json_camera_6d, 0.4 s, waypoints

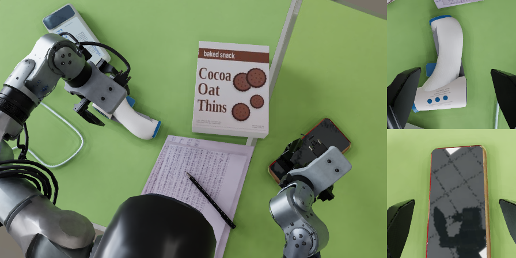R 229 58 918, 42 -41 81, 64 77 5, 81. L -151 -41 900, 39 47 79, -61 78 -16, 70. Camera 966, 0 -16 -99
{"right": {"position": [0.229, 0.058, 0.918], "rotation": [0.642, -0.495, -0.586, 0.640, 0.767, 0.053], "gripper": 0.081}, "left": {"position": [-0.151, -0.041, 0.900], "rotation": [0.691, 0.419, -0.589, -0.608, 0.778, -0.160], "gripper": 0.070}}

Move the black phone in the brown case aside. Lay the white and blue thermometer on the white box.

{"right": {"position": [0.229, 0.060, 0.940], "rotation": [0.650, -0.495, -0.577, 0.628, 0.777, 0.041], "gripper": 0.082}, "left": {"position": [-0.142, -0.040, 0.911], "rotation": [0.686, 0.416, -0.597, -0.599, 0.789, -0.139], "gripper": 0.070}}
